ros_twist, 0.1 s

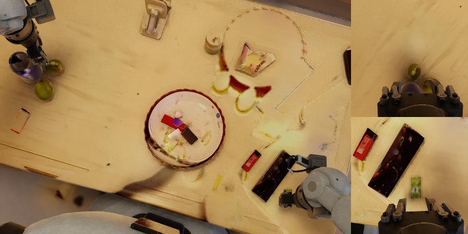R 238 -316 34, -12 -3 -99, 24 -97 0, 41. L 402 447 142, 0 0 -100, -78 -63 0, 59. Camera 158 -9 1266, 17 6 -98, 32 -95 0

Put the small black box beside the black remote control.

right_twist: {linear: {x: 0.046, y: 0.235, z: 0.103}, angular: {x: 0.35, y: -0.35, z: 0.65}}
right_gripper: {position: 0.042}
left_twist: {linear: {x: 0.000, y: 0.000, z: 0.000}, angular: {x: 0.00, y: 0.00, z: 0.00}}
left_gripper: {position: 0.060}
